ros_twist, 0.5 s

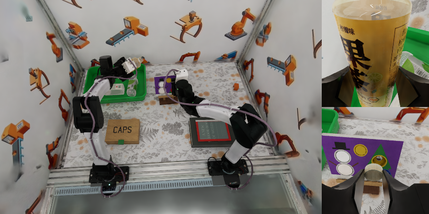R 423 -75 182, 96 11 -25, 12 -99 3, 29. L 573 209 172, 73 -57 -39, -66 -43 -62, 62. Camera -193 27 950, 52 -1 -85, -5 -100 -2

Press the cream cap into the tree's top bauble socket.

right_twist: {linear: {x: 0.040, y: -0.003, z: -0.043}, angular: {x: -0.01, y: 0.04, z: -0.02}}
right_gripper: {position: 0.025}
left_twist: {linear: {x: 0.073, y: 0.162, z: -0.094}, angular: {x: 0.08, y: 0.54, z: 0.20}}
left_gripper: {position: 0.059}
